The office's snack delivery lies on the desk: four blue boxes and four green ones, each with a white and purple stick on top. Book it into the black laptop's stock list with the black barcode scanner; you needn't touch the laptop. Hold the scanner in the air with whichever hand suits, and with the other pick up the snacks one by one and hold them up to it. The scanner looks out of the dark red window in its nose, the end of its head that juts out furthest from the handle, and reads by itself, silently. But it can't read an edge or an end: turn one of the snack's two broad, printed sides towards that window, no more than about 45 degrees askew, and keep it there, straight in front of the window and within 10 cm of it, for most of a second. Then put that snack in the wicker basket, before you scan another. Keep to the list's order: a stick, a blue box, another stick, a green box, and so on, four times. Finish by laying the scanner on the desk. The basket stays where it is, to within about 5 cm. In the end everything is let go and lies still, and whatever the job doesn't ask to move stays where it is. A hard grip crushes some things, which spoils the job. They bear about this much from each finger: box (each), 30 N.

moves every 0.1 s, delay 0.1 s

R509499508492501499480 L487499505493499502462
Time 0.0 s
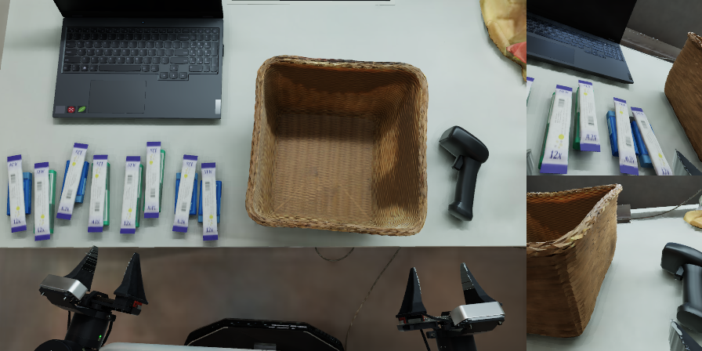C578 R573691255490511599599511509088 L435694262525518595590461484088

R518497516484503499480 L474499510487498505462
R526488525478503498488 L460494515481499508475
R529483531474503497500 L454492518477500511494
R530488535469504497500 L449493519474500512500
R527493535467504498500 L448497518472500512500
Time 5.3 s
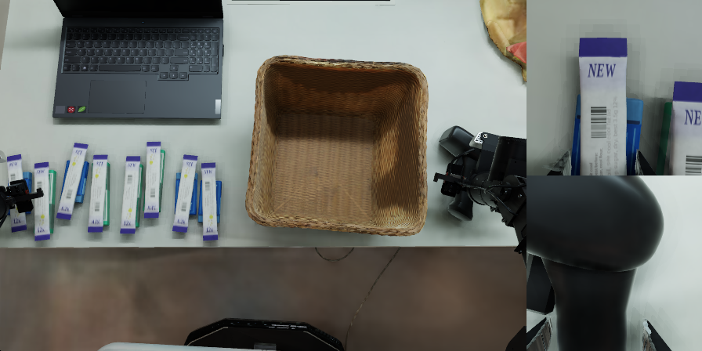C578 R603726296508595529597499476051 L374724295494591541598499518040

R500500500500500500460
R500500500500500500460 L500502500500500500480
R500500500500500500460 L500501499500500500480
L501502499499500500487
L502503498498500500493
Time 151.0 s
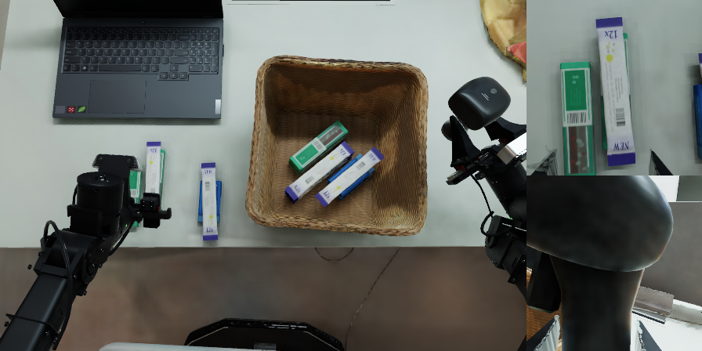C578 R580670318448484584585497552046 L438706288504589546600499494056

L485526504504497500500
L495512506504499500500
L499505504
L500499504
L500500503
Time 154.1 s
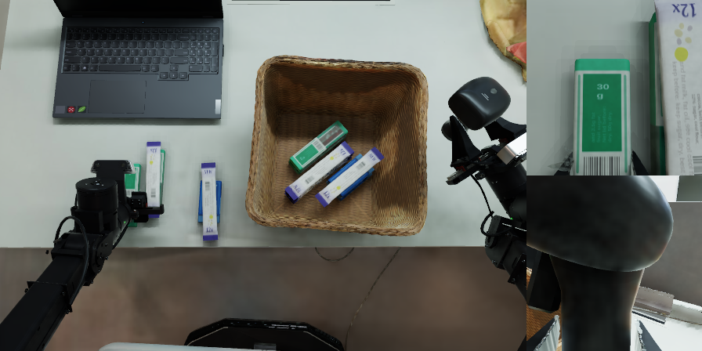C578 R580670318448484584585497552046 L431726293502587550600499498033

L510446501506504497490
L521437501508506495490
L537440501509508494490
L549447502510508493490
L556454502510508492490
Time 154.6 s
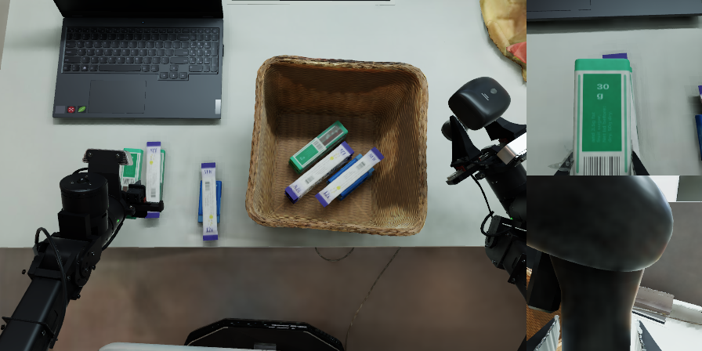C578 R580670318448484584585497552046 L441701294511580559599494489033

L557455504511507492490
L557455505512506492490
L558456506513506492490
L559457507514506492490
L560459508514507492490
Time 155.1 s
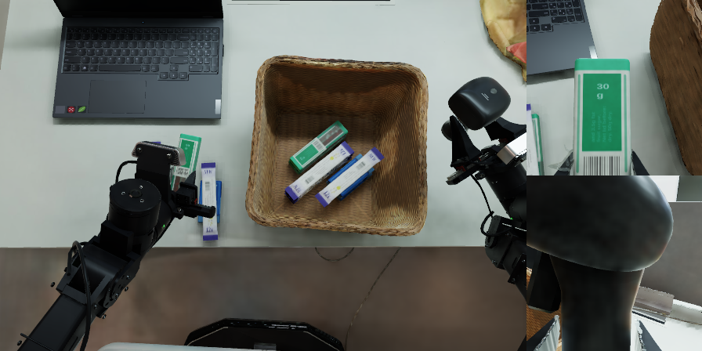C578 R580670318448484584585497552046 L470682295530567568595485473033

L561461508514507492490
L562461508514507491490
L563463507515507491490
L563463507516507491490
L565464507516508491490
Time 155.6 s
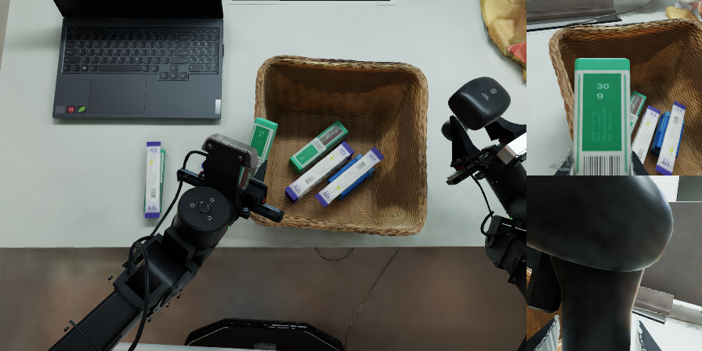C578 R580670318448484584585497552046 L500667296548548574588481456033

L565465507517508490490
L566467506518509490490
L566467506518509491490
L566467505519510491490
L565467504519510490490
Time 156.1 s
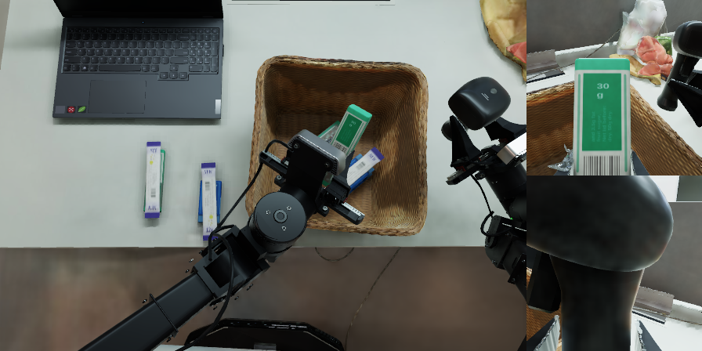C578 R580670318448484584585497552046 L533656297564524573577483438033

L561470503518510491490
L557471502516510491490
L543475500513508493490
L531480499510506494490
L515484499507503496490
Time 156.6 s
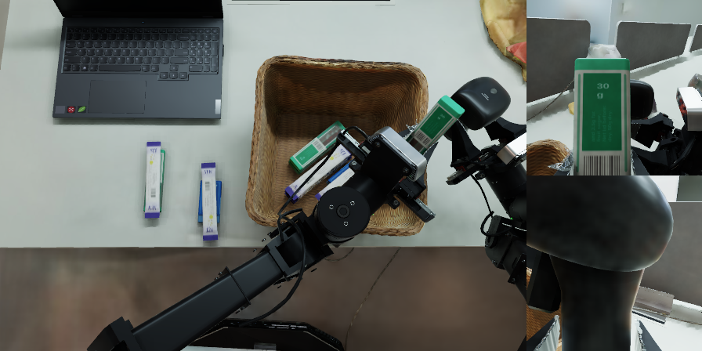C578 R580670318448484584585497552046 L559649298576501566565490425033

L505487498504501497490
L500489498502500498490
L500489498502500498490
L499490498
L499490499
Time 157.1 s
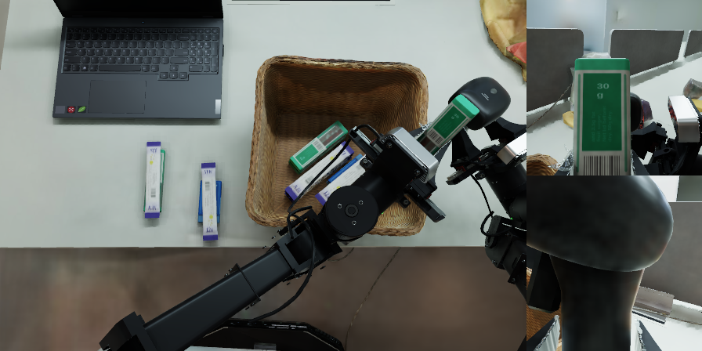C578 R580670318448484584585497552046 L562648298577498564564491424033

L499492499
L499493499
L500496499
L499497499
L499497500
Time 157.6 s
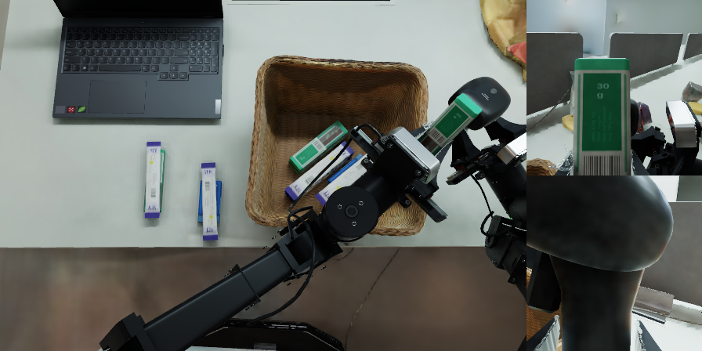C578 R580670318448484584585497552046 L562646298577497564564491423033

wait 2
L489510504496500505490
L479520507493500510490
L469536512488501518490
L462548517484501523490
L462557517482502526490
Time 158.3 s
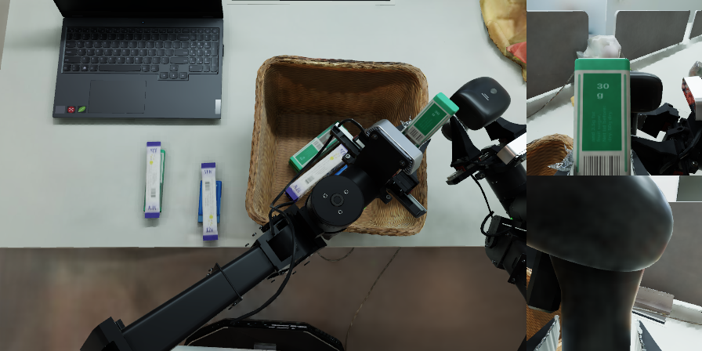C578 R580670318448484584585497552046 L554652301576512564565494424033

L464560515481502527490
L468561515481502527490
L471561516481502527490
L474569515479502528490
L476573512479502528490
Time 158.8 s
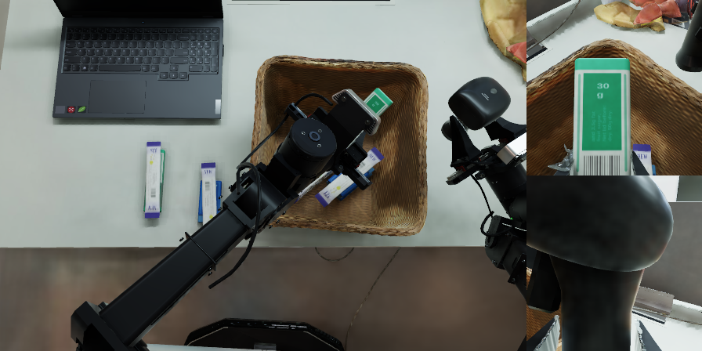C578 R580670318448484584585497552046 L538675312562555556566501425033

L479575508480502526490
L482576505482502524490
L486569501486501518490
L490561498490501513490
L494543498494501507490
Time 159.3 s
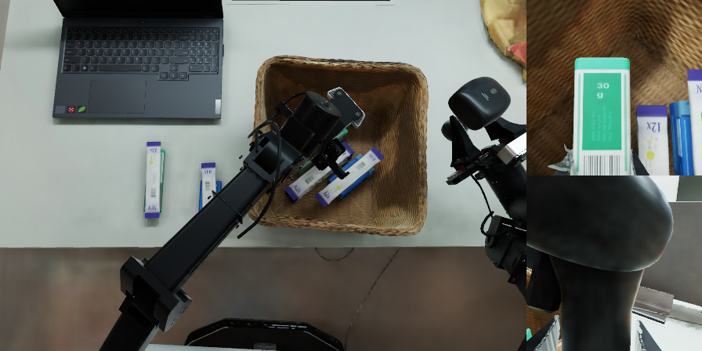C578 R580670318448484584585497552046 L530705316540583538563506423033

L496532499497500504490
L498520499498500502514
L499511500499500502513
L499507499499500501509
L497509498
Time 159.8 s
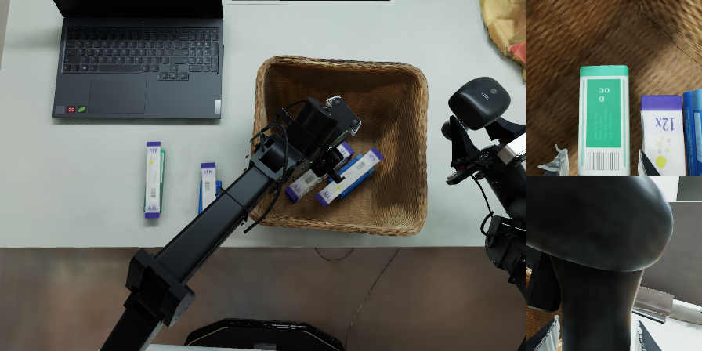C578 R580670318448484584585497552046 L530713316537585536562506422044

L497510498497499502500
L497507498
L497506498
L498507498
L499505499
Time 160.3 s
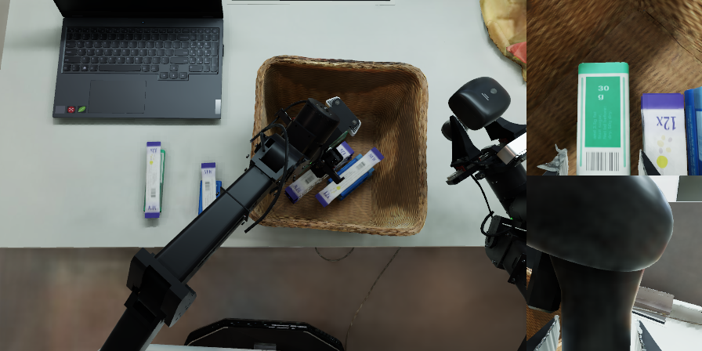C578 R580670318448484584585497552046 L530714316536586536562506422044

L499503499
hold
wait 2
L500481497
L500464493501498501500
L495445482502495502500
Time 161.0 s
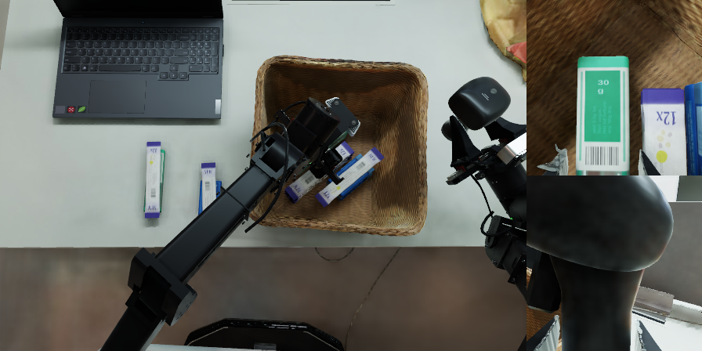C578 R580670318448484584585497552046 L529711316535587535563506423044

L491438470501493503500
L477436464500491501500
L465438465500488499500
L452450467500487497500
L444461468500486497500
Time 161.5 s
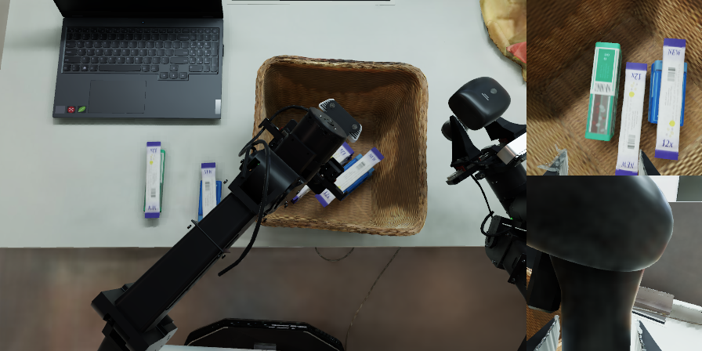C578 R580670318448484584585497552046 L520684302529587540572508431044

L438471469500485495500
L437478470501484494500
L436494472501483493506
L437506473501482494506
L444526477501480495500
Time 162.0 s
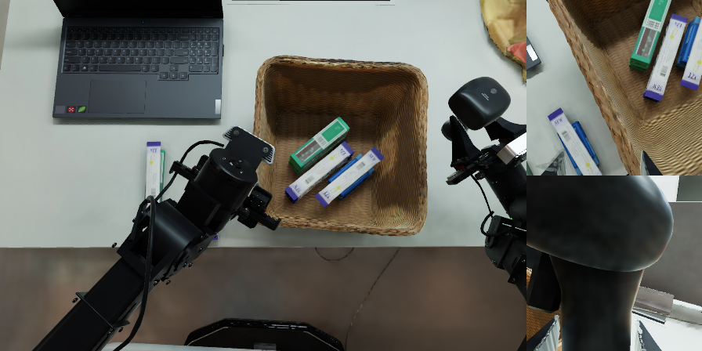C578 R580670318448484584585497552046 L489674287524586546587502451048

L451540481501479496500
L465555490499478497500
L474561497499476498500
L492561508498476499500
L504556516497475500500
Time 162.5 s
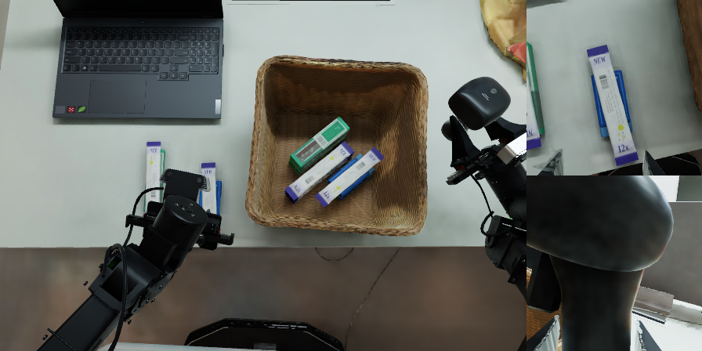C578 R580670318448484584585497552046 L468698280510587548598499482049

L509545518498481499500
L507535512499487499500
L503517507501494500500
L500507503
L499501502
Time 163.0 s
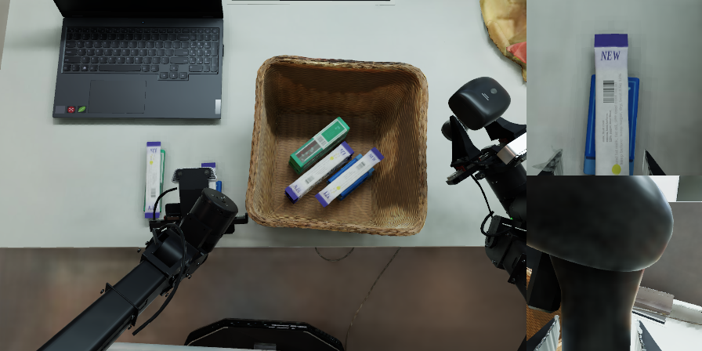C578 R580670318448484584585497552046 L471715285499589546600499504049

hold
hold
hold
hold
hold
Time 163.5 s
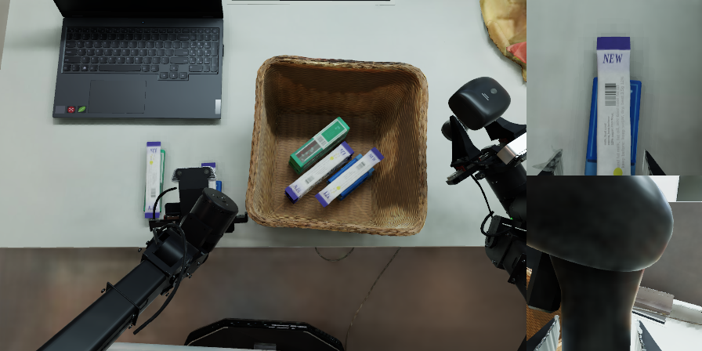C578 R580670318448484584585497552046 L470715286499588547600499505049

L501506507500500500490
L502512513500500500490
L503518512500500500493
L503520508
L503517504
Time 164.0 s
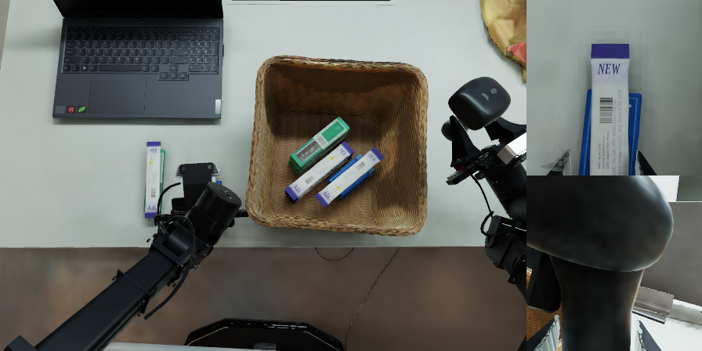C578 R580670318448484584585497552046 L471720289498588547600500506040

L501513501
L500506500
L500503500
hold
hold
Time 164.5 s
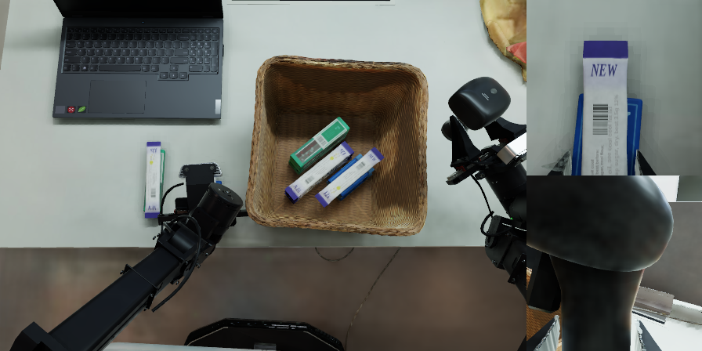C578 R580670318448484584585497552046 L472724290498588547600499506040

L500502499
hold
hold
hold
L500501499499501499481
L500501499500501499481
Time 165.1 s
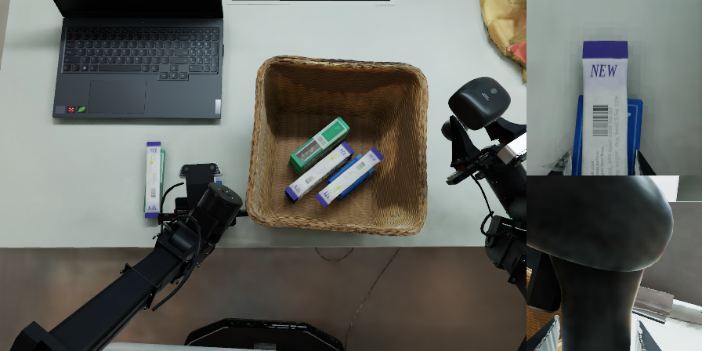C578 R580670318448484584585497552046 L472724290498588547600499505036

L501501498499500500487
L500501497499500500493
L499501497499500500493
L499501498499500500494
L500501498499500500504
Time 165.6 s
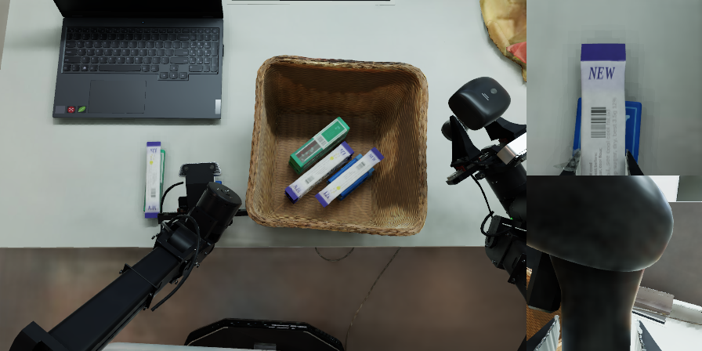C578 R580670318448484584585497552046 L472724290499588548600499505027

L500501497499500500490
L500501498499500500504
hold
hold
hold
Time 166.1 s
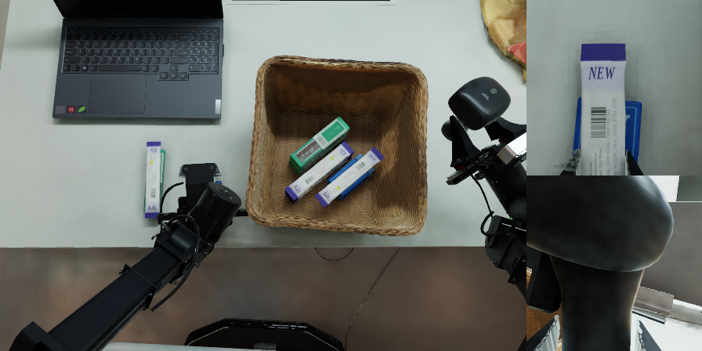C578 R580670318448484584585497552046 L472724290499588547600499505027

L498483497501502499490
L496466495503504498490
L497443493510510495490
L499429495517514491490
L508424496520517489490
L517426498521518490490
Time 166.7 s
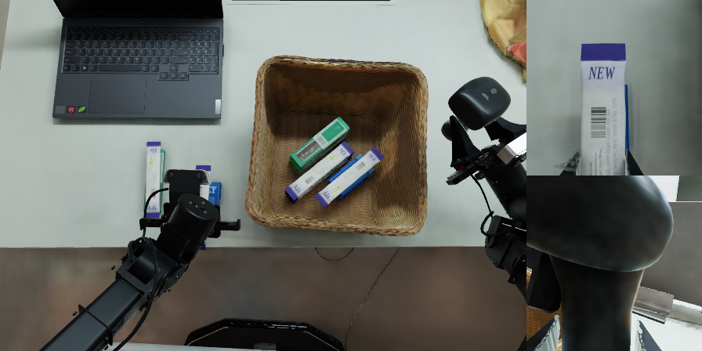C578 R580670318448484584585497552046 L470704284513584553599490491027

L530429502522517490490
L539429507522515490490
L550432513522514489490
L556435516522512489490
L562443519522511489490
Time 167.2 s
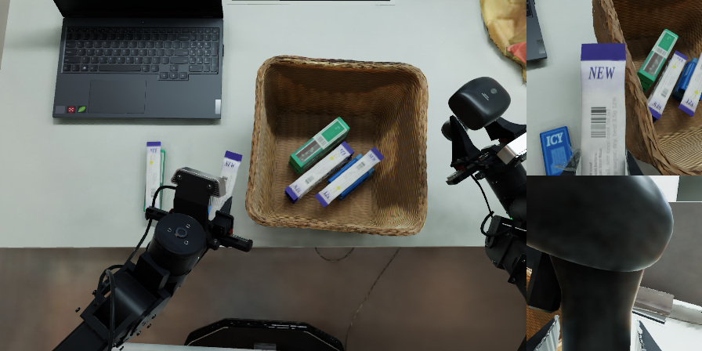C578 R580670318448484584585497552046 L486677283539564566591481463027

L565447520522510489490
L567451521523509489490
L568452522523508488490
L569455522523508488490
L568456522522507487490
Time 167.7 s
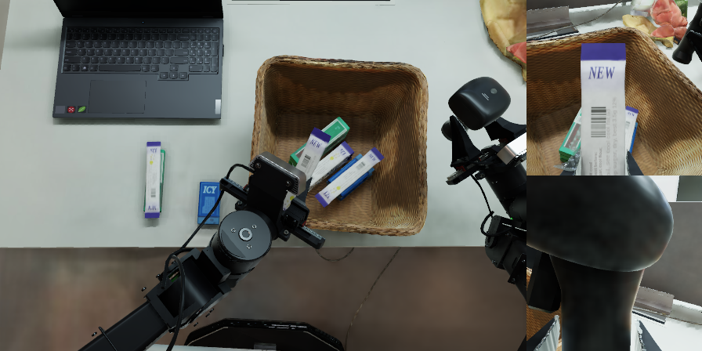C578 R580670318448484584585497552046 L518662288560541569580482442027

L568457521522507487490
L568457520522508487490
L564459518521507487490
L559460515520507488490
L545464511517505489490
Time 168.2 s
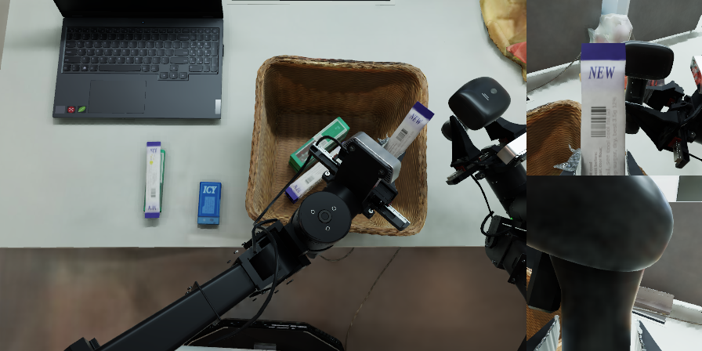C578 R580670318448484584585497552046 L551653296573515567568487428027

L532468508514504491490
L515473505509502493490
L503477502507500494490
L498479500505499495490
L498479501505499495490
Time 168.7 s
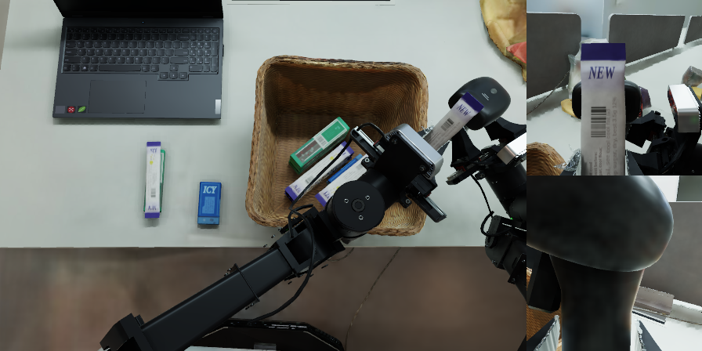C578 R580670318448484584585497552046 L563650298577506563563491423027

L498480501505499495490
L498480501505499495490
L498485500504499496490
L498490500502499497490
L499494500
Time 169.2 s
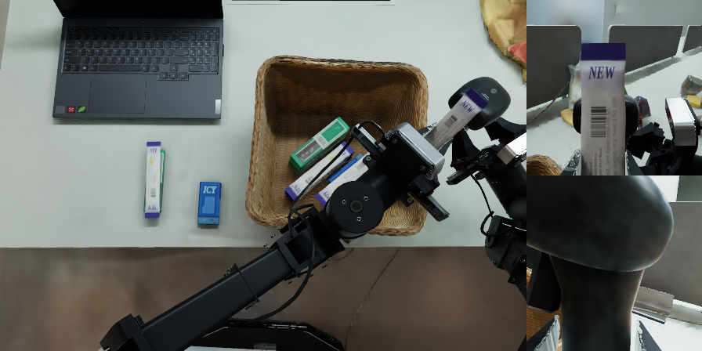C578 R580670318448484584585497552046 L563646298577501563563491423027

L499496500
L499497500
hold
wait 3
L491510497496501504490
L483520495491502509490
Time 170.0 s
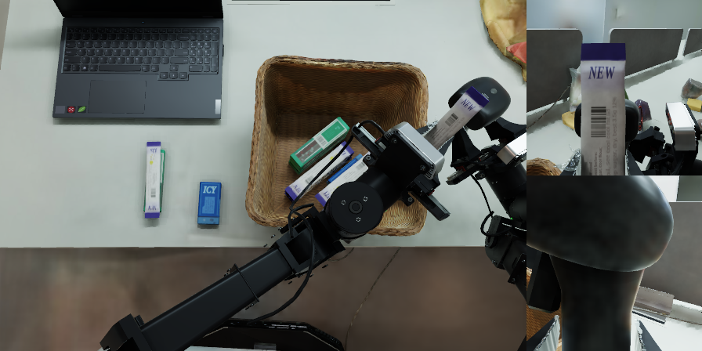C578 R580670318448484584585497552046 L562645298577500564564491423027

L475535493485504515490
L471547493480505518490
L472556496477505521490
L477559498476505523490
L483560501476506524490
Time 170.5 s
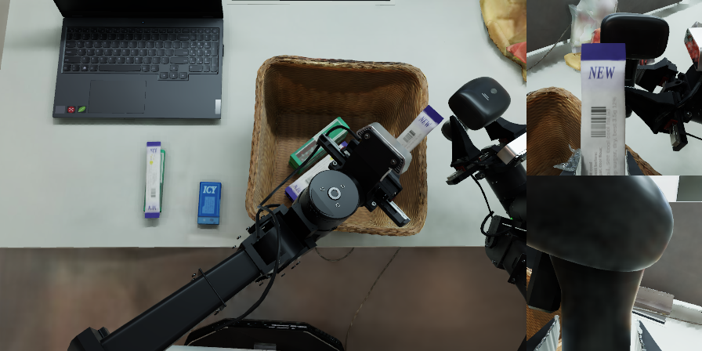C578 R580670318448484584585497552046 L550661296576533556562488423027

L487561504476506524490
L491570504475505525490
L491572502475505526490
L492573498478505524490
L492573493480506522490
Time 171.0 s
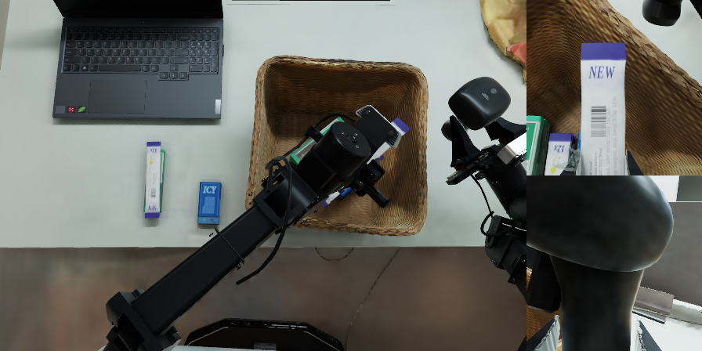C578 R580670318448484584585497552046 L546686301559572535563485424027

L493565492485504516490
L495557490489504511490
L498538494494502506490
L500528496497502503490
L499518497498501501514
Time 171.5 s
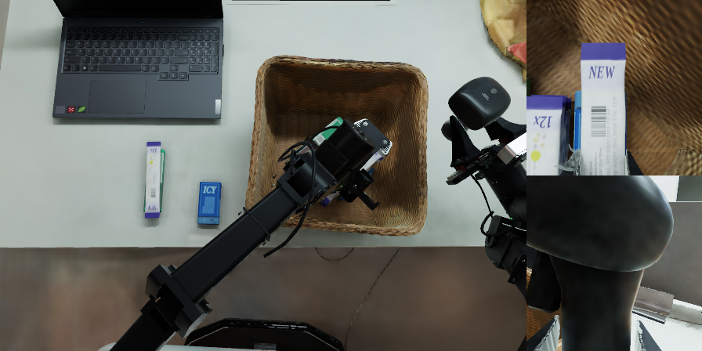C578 R580670318448484584585497552046 L544709299545587521563486424027

L499509498499501501512
L500499498500501500508
L500499498
L499501497
L498502497
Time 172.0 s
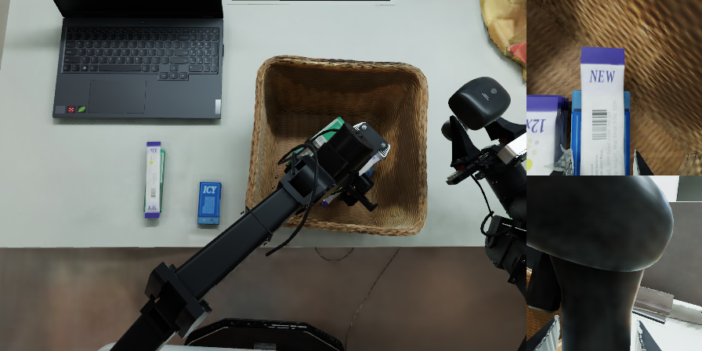C578 R580670318448484584585497552046 L544712299545587521563486424037

L498502497
L499502498
L499501498
hold
hold
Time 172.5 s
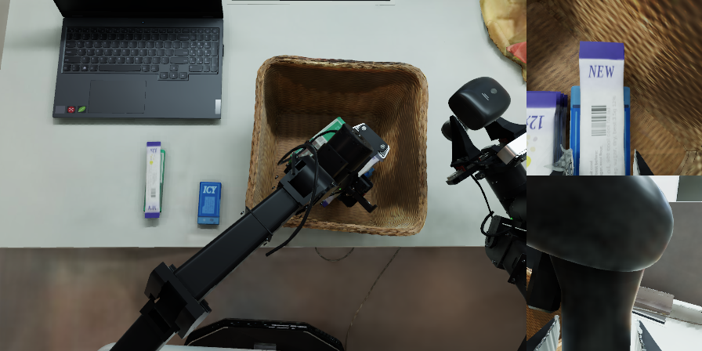C578 R580670318448484584585497552046 L544713298544588520563486423037

hold
hold
L496483499500499500500
L492466498500498500500
L478448496500494499500
L464442492500491500500
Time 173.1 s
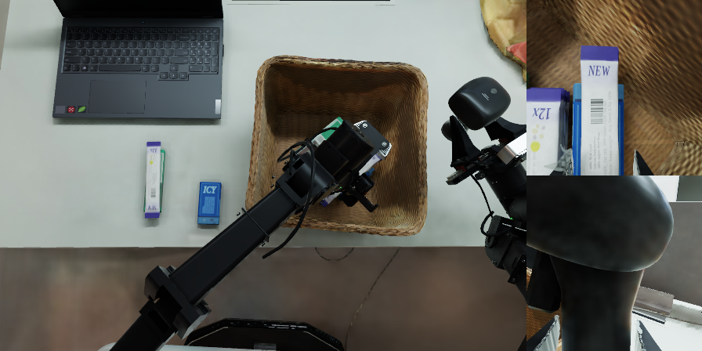C578 R580670318448484584585497552046 L542705297544587520563485424037

L452446489501488500500
L443454489502487501500
L439463487502486501500
L438466487503485500500
L435474486503484500500
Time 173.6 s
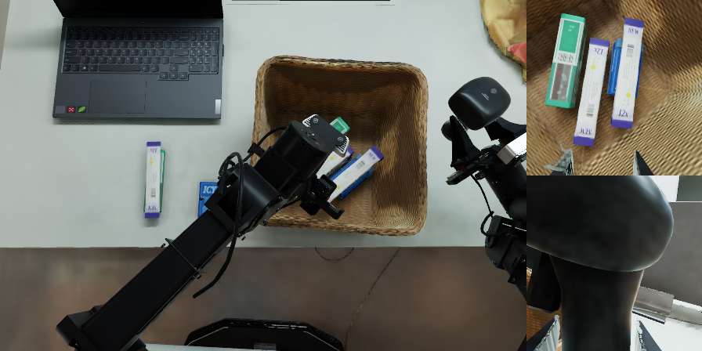C578 R580670318448484584585497552046 L518680291541587528574486434037

L433480485503483500500
L432494485503482501529
L432505485503481502529
L438525488503479502518
L444539491503477503500
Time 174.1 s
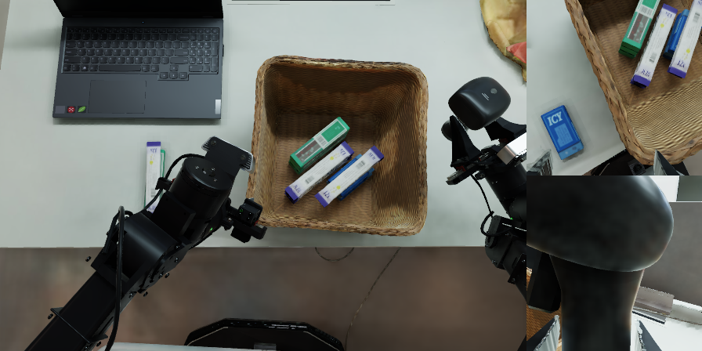C578 R580670318448484584585497552046 L485675283531586540589489455065

L461555499503477503500
L473563505503477504500
L489563513502478504500
L498560518502479504500
L503548517502484502500
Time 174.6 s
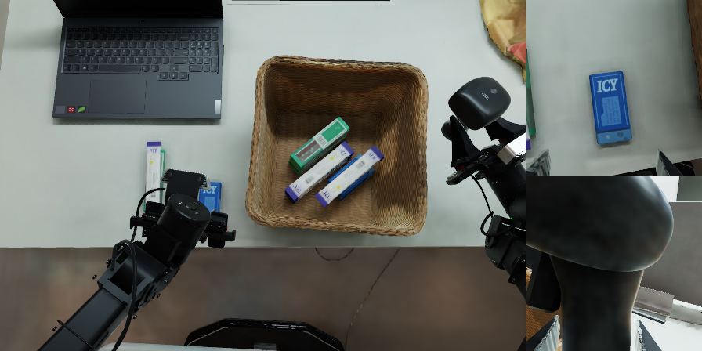C578 R580670318448484584585497552046 L469702282510587548599497486066

L502538513502489502500
L501518509502494501500
L499508506501496501500
L498502504501497501500
L498502503
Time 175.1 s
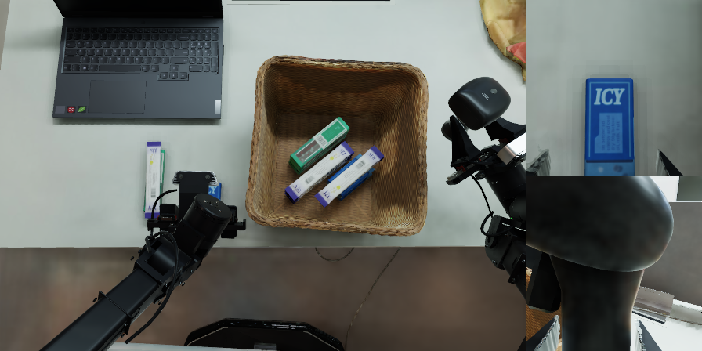C578 R580670318448484584585497552046 L471714285504587549600498496066

L498502503
L498502503
L498501502
hold
hold
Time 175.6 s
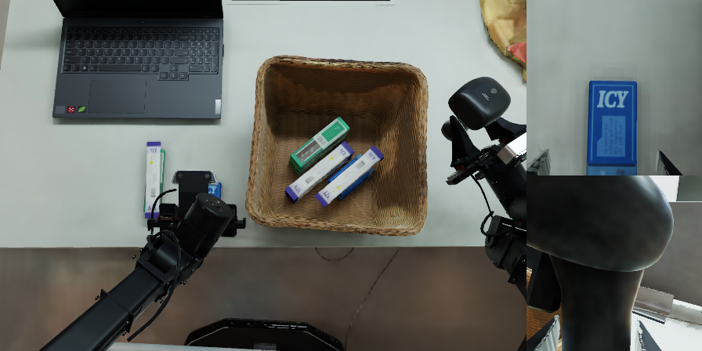C578 R580670318448484584585497552046 L470715285502587549600499498066

hold
hold
hold
L502509506500501500490
L505518512500502500490
L506525511500502500494
